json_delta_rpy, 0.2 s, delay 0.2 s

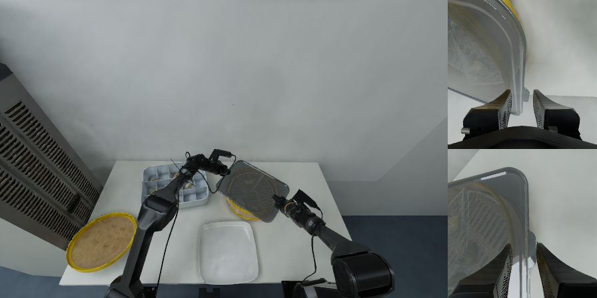R 326 -283 92, 57 -6 -82, -57 -75 -34, 27. L 515 -36 91, 31 -59 -74, 56 75 -36, 28. Camera -82 17 897, 68 -4 -73, -3 -100 3

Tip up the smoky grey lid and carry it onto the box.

{"right": {"position": {"x": 1.2, "y": 1.9, "z": 1.0}, "rotation": {"roll": 0.3, "pitch": -0.6, "yaw": 0.3}}, "left": {"position": {"x": -3.1, "y": -2.9, "z": -1.8}, "rotation": {"roll": -0.1, "pitch": 0.4, "yaw": -0.2}}}
